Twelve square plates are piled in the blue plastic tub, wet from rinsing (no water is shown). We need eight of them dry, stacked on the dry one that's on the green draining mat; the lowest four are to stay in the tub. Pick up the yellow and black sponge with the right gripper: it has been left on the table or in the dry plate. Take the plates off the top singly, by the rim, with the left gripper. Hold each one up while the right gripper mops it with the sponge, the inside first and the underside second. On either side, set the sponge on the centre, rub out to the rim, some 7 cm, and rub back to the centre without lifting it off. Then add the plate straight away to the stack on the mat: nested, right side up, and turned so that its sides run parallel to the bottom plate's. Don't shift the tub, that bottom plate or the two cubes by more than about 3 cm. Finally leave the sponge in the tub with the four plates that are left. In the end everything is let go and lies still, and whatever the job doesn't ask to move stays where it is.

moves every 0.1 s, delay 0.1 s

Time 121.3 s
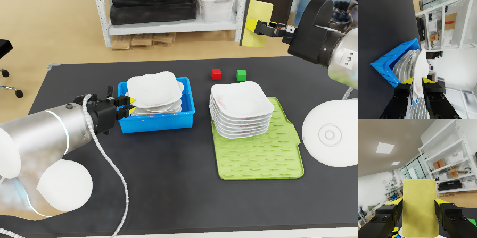C545 R545586406435508576571540557056e637539290 L466643403548541577522409535016e370574303

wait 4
L505504506501500499500
L509507512
L509509513
L507507512
L504504507500500500483
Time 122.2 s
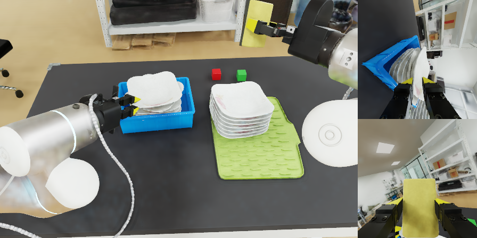C545 R545586406435508576571540557056e637539290 L469645407549540577521409534016e372578305

L501502503500500500483
L499499501500500500492
L499496501500500500492
L499483501500500500492
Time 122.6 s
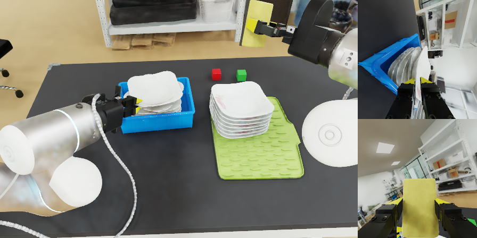C545 R545586406435508576571540557056e637539290 L470646408549541577522409535008e372578306

L499471501
L505456500502503501492
L512449499503506502492
L518452498505506502492
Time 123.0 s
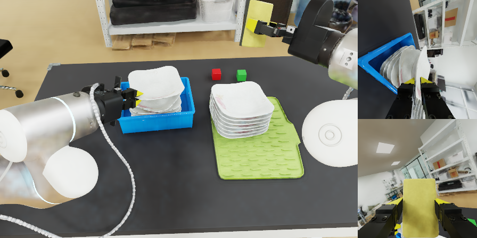C545 R545586406435508576571540557056e637539290 L472637407551542575524409535008e373571303

L523459497505505501492
L530484494503505501492
L532500494502505501492
L534512493501506501492
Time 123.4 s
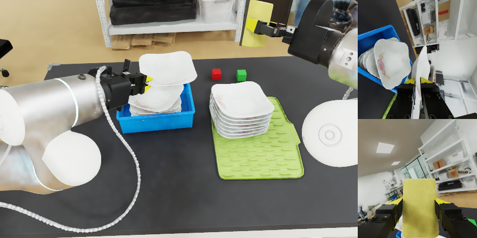C545 R545586406435508576571540557056e637539290 L481626406556539573528408528008e375565302

L533514494502506501492
L533502494502505501492
L534491494501505501492
L534479494502505502492
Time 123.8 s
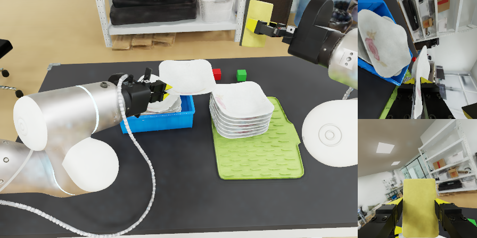C545 R545586406435508576571540557056e637539290 L493630403560540569532408525008e381568306

L531474495503505502492
L532470494503506502492
L532468495503506501492
L533462495504506501492
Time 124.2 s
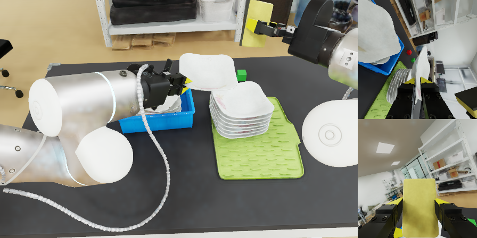C545 R545586406435508576571540557056e637539290 L506622400565540565536409520008e388562306

L535458495504506501492
L537455494504507502492
L538454494504507502492
L532458496504506501492
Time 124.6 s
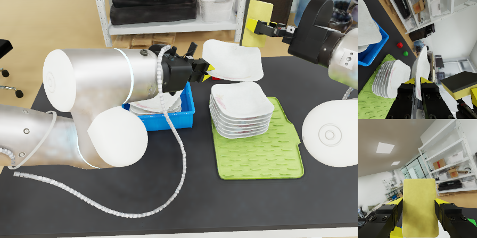C545 R545586406435508576571540557056e637539290 L520610397570541559541410514008e394555305

L527463496504505500492
L514477499503502500492
L504488501
L500495502
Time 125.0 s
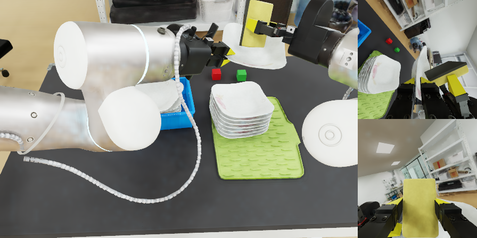C545 R545586406435508576571540557056e637539290 L529599395573539556542410508008e398551303

L498498503
L498498503
L498498502
L499498501
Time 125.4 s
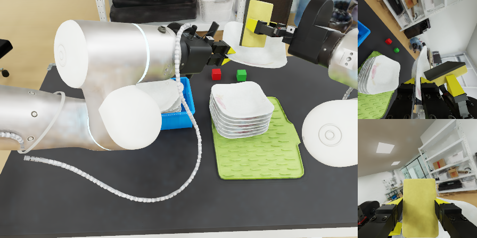C545 R545586406435508576571540557056e637539290 L529599396572539557542410508008e398550303

hold
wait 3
R499509502498498501490
R499518504495497501490
R511518511495498501490
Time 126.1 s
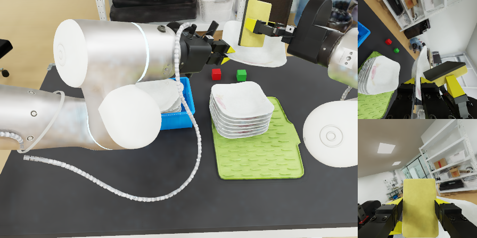C545 R544587406433508574570542558056e639541290 L529598396572539557542410508008e398550303

R520508515
R528503519498501502490
R529501519498501503490
R528493517
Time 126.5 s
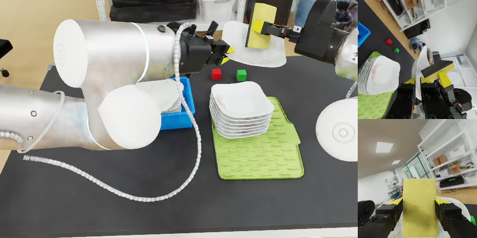C545 R551590412431510572567546558056e647547290 L529598396572539557542410508008e398550303

R529488515
R526488514
R525493515
R509505505498501502490
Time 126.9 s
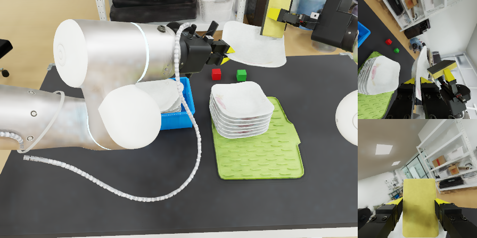C545 R559586416431509572567546558056e653551289 L529598396572539557542410508008e398550303

R494511496498500503490
R477517488
R473521486498499501490
R471517484
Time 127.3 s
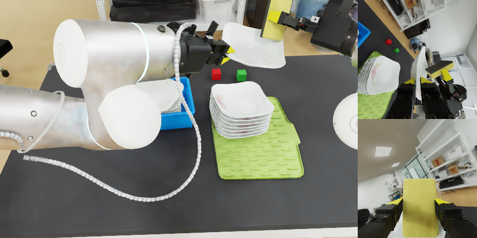C545 R557589415432508573566549557056e653552290 L529598396572539557542410508008e398550303

R471510482498498500490
R472505482
R474504482499499500490
R491492485500500499490 L500500500497500498492
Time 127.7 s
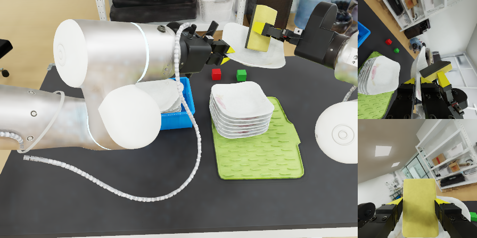C545 R548592409432508572565551556056e646548292 L529598396572539557542410508008e398550303

R509480488500502497490 L500500500495500496492
R516480494501503498490 L499500500496500497492
R520483493500502498490 L499502500493500496492
R529492492497503496490 L500501499490500493492
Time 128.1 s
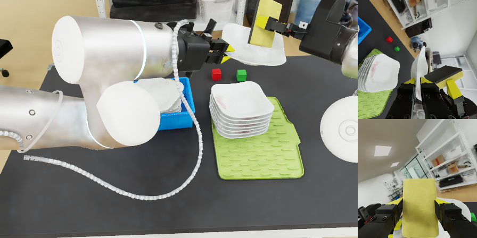C545 R550586405433510574568550554056e645541285 L529598396574539555539409514008e396552304

R536487491497504496490 L500500500490500492492
R535489490497504496490 L499501500489500492492
R536494489497504495490 L499501500488500491492
R531497490497503495490 L499500499490500492492
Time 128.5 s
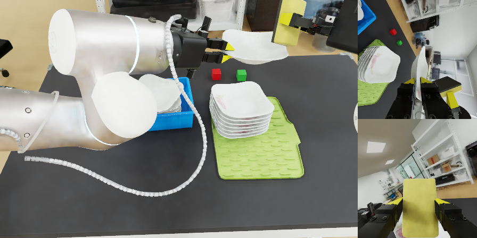C545 R563583402438518576573548548056e650535273 L529598397578539549528408528008e392557305

R526507489496504495490 L499501499488500491492
R524520488495504494490 L500502499485500489492
R512530487495504492490 L500502499484500489492
R506534487495504492490 L500503498484500489492
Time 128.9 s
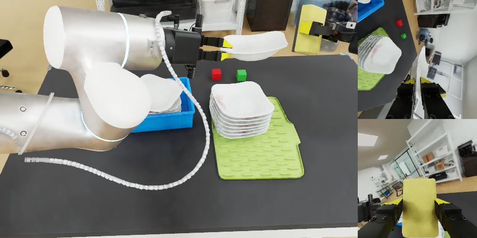C545 R573588397444527578579544542056e650529264 L528598397583537543516412545008e387562307

R498525490497502495490 L501502498491500493492
R497525490498502495490 L501502498491500493492
R495533487497503493490 L502502497486501491492
R493527488498502494490 L501502498490501493492
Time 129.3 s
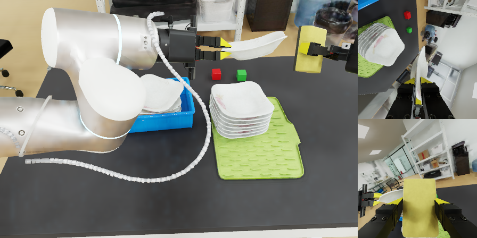C545 R574598393450534580585540536056e641524265 L528598397587533537505420560008e384568308

R485524492499501494490 L500502500491500493492
R479527494499503494490 L502502498488500491492
R478524494498501494490 L502503497490500493492
R474521497500500494490 L502503497490501493492
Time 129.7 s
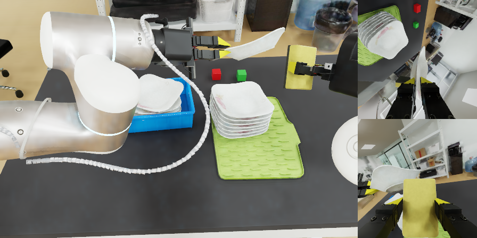C545 R569607390456538581589534532056e627521272 L527598398590529533496430571008e382573309

R473520500502503494490 L503502497488501491492
R473521499501501494490 L502502498490500492492
R473508507502500495490 L502503497493501494492
R476498516502502496490 L503502496494501495492
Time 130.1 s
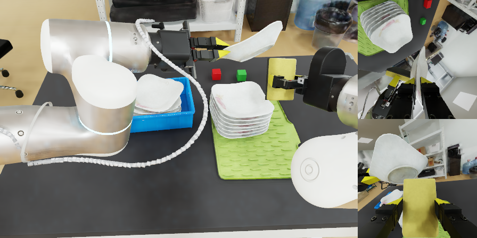C545 R560613390461540583592527530056e610521279 L527599398592524530490441580008e380579310

R494496522502499497490 L502502497496500497492
R515497524502496498490e527509510 L502502497
R524503516 L503501496
R525503516500500500490 L503501496
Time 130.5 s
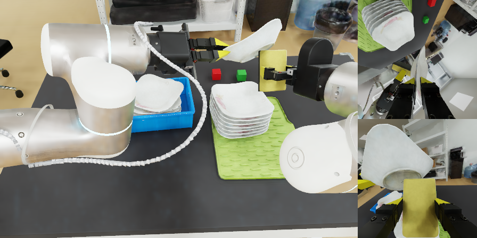C545 R559612398461539583592522533056e607523282 L527599398593522529487444582008e379581311

R524502520501497499490 L503501497
R523501515 L502501497
R517498518 L502502497
R508493524500498499490 L501501498
